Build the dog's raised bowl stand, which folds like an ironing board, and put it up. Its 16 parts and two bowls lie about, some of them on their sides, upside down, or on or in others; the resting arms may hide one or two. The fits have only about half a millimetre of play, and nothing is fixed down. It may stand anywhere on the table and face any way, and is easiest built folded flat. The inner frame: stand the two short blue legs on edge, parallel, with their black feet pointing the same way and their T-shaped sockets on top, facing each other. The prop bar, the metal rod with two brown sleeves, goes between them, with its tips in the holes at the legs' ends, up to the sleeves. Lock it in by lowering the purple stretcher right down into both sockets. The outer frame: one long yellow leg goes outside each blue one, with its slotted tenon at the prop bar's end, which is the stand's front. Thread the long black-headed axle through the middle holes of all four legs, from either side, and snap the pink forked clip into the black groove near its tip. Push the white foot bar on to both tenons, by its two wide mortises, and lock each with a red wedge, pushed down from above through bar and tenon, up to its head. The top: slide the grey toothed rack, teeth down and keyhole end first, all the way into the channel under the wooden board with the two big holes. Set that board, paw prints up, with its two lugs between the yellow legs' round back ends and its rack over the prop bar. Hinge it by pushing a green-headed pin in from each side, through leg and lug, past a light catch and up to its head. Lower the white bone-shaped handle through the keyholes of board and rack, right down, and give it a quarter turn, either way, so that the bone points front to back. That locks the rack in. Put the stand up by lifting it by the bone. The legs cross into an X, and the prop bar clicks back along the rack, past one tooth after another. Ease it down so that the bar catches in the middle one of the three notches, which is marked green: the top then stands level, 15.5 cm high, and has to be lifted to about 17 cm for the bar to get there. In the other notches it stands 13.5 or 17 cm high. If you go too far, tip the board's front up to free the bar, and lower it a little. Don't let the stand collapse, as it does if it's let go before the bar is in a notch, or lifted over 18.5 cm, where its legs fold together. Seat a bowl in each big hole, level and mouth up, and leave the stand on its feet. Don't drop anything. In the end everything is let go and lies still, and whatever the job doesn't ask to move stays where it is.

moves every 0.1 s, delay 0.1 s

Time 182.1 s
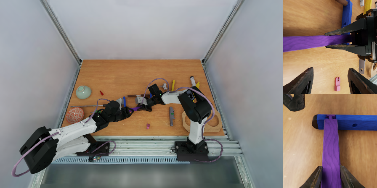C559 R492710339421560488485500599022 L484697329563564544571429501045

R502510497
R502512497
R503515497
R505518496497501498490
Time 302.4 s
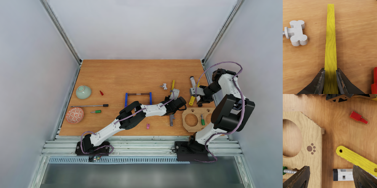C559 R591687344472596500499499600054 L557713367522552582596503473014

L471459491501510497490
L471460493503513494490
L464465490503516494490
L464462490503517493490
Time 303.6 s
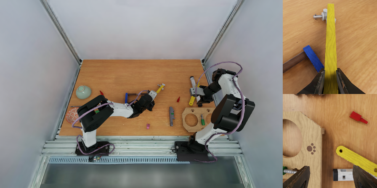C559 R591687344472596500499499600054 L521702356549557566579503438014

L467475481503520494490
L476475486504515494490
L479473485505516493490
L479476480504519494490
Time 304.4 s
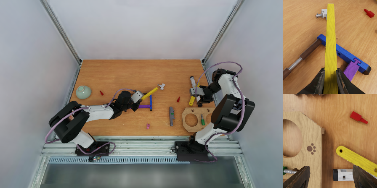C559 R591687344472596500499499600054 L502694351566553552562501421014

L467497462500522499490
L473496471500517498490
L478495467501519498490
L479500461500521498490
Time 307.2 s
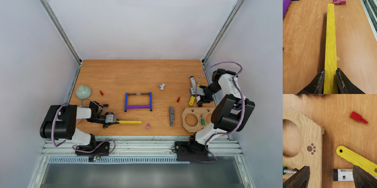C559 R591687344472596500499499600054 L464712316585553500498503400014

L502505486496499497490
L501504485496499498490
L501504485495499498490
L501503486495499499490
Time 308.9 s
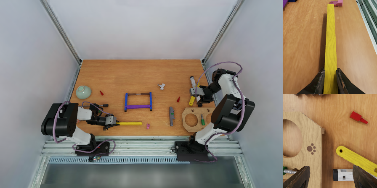C559 R591687344472596500499499600054 L465714314586550499499501400015

L500501499499500500529
L501497506
L501496509504500498500
L501496509504500498500
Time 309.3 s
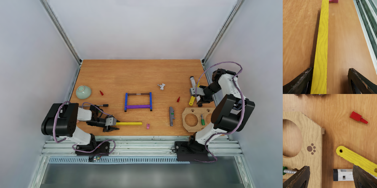C559 R591687344472596500499499600054 L464715311586552497499496400046

L501496509504500498500
R501502502501508499500 L501486509504500499500
R501503505503516498500 L501477508504500499500
R501504508505523498500 L501467505503500499500
R502502513507527497500 L501463501
R502500517508528496500 L502462505
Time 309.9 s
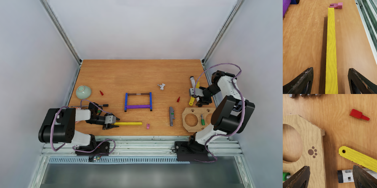C559 R591690343473596505514499599054 L464708315586552501499504400046

R503501518508529496500 L502462511495501498500
R503501517507523497500 L502470511495501498500
R505500516507521497500 L502472516495501498500
R507500515506521496500 L502475518495501498500
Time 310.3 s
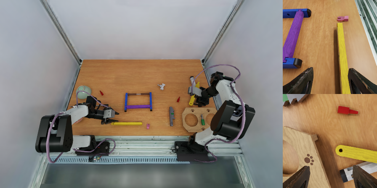C559 R590691345477596513535495593054 L464698321586552501499504400046

R506501514506520496500 L502474524495501498500
R506500513506521495500 L502472530497500498500
R508500514507522495500 L503473530497501498500
R509500514507522495500 L503474529497500498500
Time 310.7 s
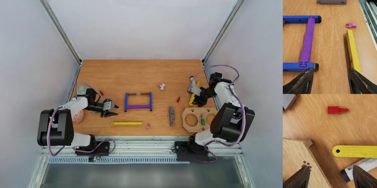C559 R589692346481596519551493586054 L464690331586552500499503400046

R510500516507524494500 L503482517497500498500
R510500517507527494500 L502490505496500498500
R510500518508529494500 L502495496496500498500
R511500519509531494500 L503496496496500498500
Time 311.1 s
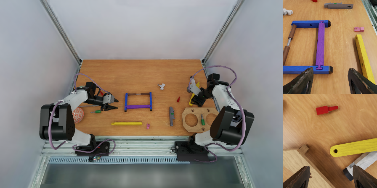C559 R589693348487596524565490575054 L464687337586552500499503400046

R512499519509533493500 L503496497
R513499520510533493500 L503496498
R513499521510534493500 L502496499
R514498520510534493500 L502496500
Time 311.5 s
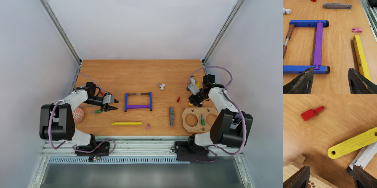C559 R589696349497596528582486556054 L464687336586552499499501400046

R514497521511534493500 L502497500
R514497521511534493500 L502498500
R515498520511535493500
R515498520511535493500
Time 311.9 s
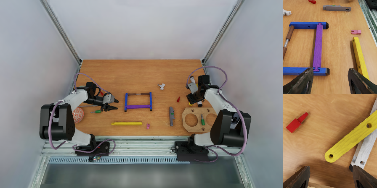C559 R589697352509595531593481531054 L465686336586550499499500400046

R515500519510535493500
R514503517509535493500
R514504517509535493500
R514502518510535492500
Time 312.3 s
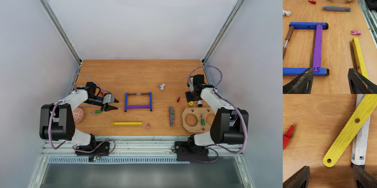C559 R590698354521593530597477504054 L465686336586550499499499400046

R515499520511535492500
R515496522512535492500
R515492524514535491500
R514491524514534491500
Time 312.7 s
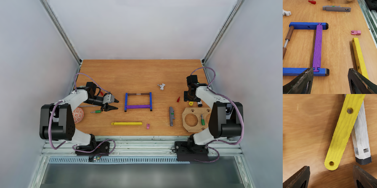C559 R591702356534591524592473473054 L465686336586550499499499400046

R513490519511526492500
R513490514508518493500
R513489511507511493500
R511489511506507493500
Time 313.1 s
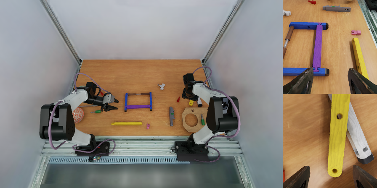C559 R592703358540589522586472456054 L465686336586550499499499400046

R510489512505505494500
R510490512505504494500
R508491510504503494500
R507494507503502495500
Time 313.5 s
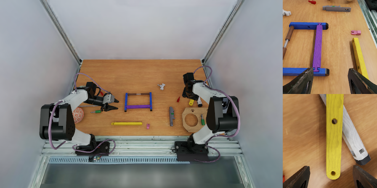C559 R593701359543587523583471452054 L465686336586550499499500400046

R504497504502502497500
R502498504
R500499503
R499500503
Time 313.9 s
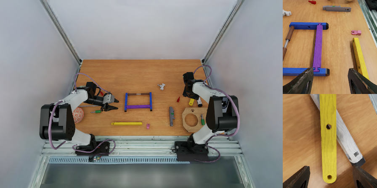C559 R595700360547585523581469450054 L465686336586550499499500400046

R499500502
R499500502
hold
hold
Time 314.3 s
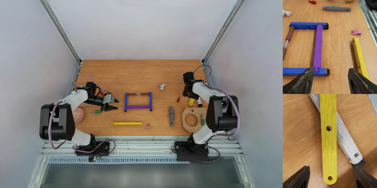C559 R595700360547585523581469450054 L465686336586550499499500400046

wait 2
R504511503497499500500
R509519505495500499500
R511522506495500499500
R512521505496499499500
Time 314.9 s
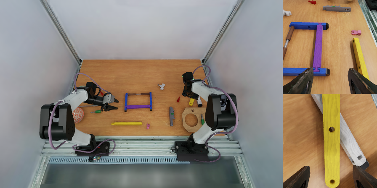C559 R595703362547586521581468450054 L465686336586550499499500400046

R514514505
R513512505
R511512502
R509513500
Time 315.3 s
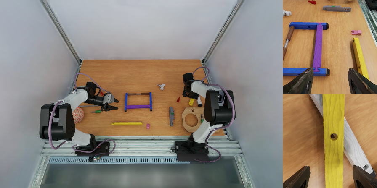C559 R598708364548585521580467450054 L465686336586550499499500400046

R508513497
R508514495497499500500
R509515494496499500500
R509516493496499500500
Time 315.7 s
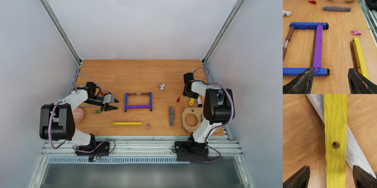C559 R599709366548585522580468450054 L465686336586550499499500400046

R508515491496499500500
R506512490496499500500
R505510489496499501500
R504510488495499501500
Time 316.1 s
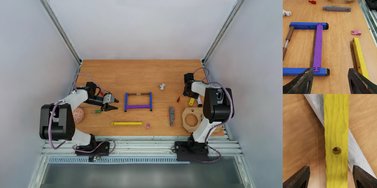C559 R600710367548585523580468450054 L465686336586550499499500400046

R504510487495499501500
R504510487495499501500
R503509489495499501500
R501506493497499501500
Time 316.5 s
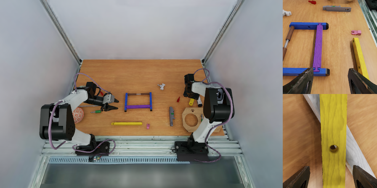C559 R601712365548585520580466451054 L465686336586550499499500400046

R500502497
R499502498
hold
hold
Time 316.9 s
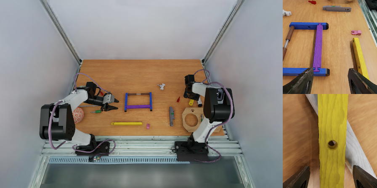C559 R601713364547586520581466452054 L465686336586550499499500400046

hold
R500500500500501500460
R500499500500501500460
R500500500500501500461
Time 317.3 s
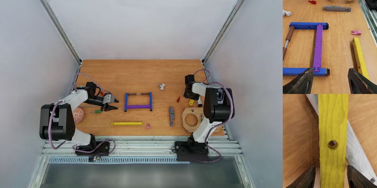C559 R601713364547586520581466452033 L465686336586550499499500400046

R500500500500501500476
R500499500500501500475
R500499500500500499475
R500488500 L508500503495494500500
R500477500 L516499506490488500500
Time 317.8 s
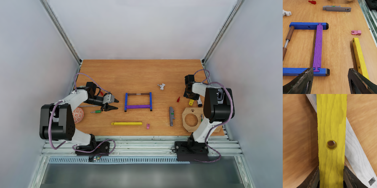C559 R601713364547586520581466452026 L465686336586550499500499400046

R488469500501499503490 L523498507486483500500
R475462502502498506490 L525496511485479500500
R475463505505498506490 L517497514488481500500
R464466508507497511490 L515499517488480500500
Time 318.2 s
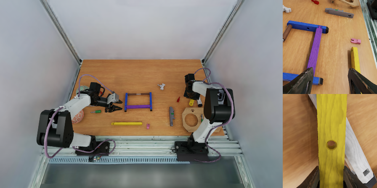C559 R598709363544588517583467454026 L473685335586550503512485402046

R458473507508496516490 L515500518487479500500
R461478506507497516490 L514500515489482501500
R455477508509496519490 L517497516489481501500
R451476510510496520490 L517496518489479500500
